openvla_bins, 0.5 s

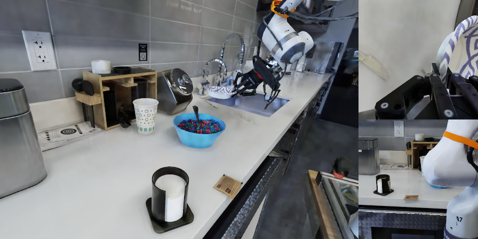R 248 -118 858, -69 54 48, -64 -77 -5, 12. Camera 311, 6 -92 -39

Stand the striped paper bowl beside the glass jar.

105 145 151 128 128 127 37
